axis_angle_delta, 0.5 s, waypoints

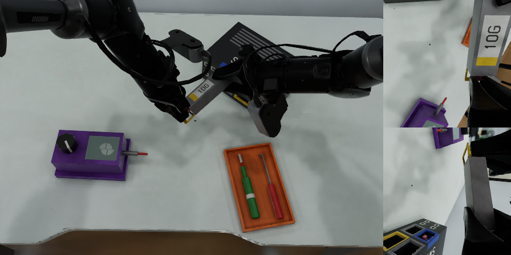R 396 -64 168, 30 84 -46, 15 43 89, 24. L 337 15 148, -17 -41 -90, -75 -53 39, 9. Camera 1 0 707, 48 -1 -88, 0 -100 1

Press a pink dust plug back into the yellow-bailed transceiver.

right position: -0.3 0.4 0.1; rotation: 0.33 0.07 0.94 1.2; gripper: 0.0
left position: 0.2 0.0 0.2; rotation: -0.82 -0.57 -0.05 0.8; gripper: 2.2
